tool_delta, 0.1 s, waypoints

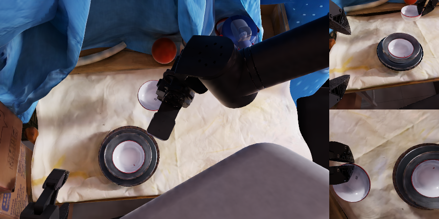R 9 799 277, -14 98 12, -90 -18 40, 4. L -222 742 50, 8 81 58, -10 59 -80, 80. Camera 889, 0 95 30, 100 0 0

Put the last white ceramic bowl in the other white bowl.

R525505479499502495496 L499500500501500499499
